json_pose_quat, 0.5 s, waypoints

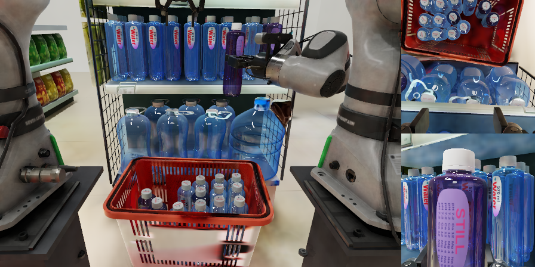R 443 -137 642, 84 54 8, 55 -84 -3, 58. L 389 40 741, 7 3 -100, -10 100 3, 72. Camera -424 -1 735, 92 -3 -39, -3 -100 1
{"right": {"position": [0.443, -0.137, 0.642], "rotation": [0.218, -0.654, -0.184, -0.701], "gripper": 0.058}, "left": {"position": [0.389, 0.040, 0.741], "rotation": [0.038, -0.047, 0.998, 0.015], "gripper": 0.072}}

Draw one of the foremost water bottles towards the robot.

{"right": {"position": [0.462, -0.204, 0.676], "rotation": [0.139, -0.659, -0.122, -0.729], "gripper": 0.017}, "left": {"position": [0.417, 0.065, 0.708], "rotation": [0.331, -0.141, 0.917, 0.171], "gripper": 0.045}}
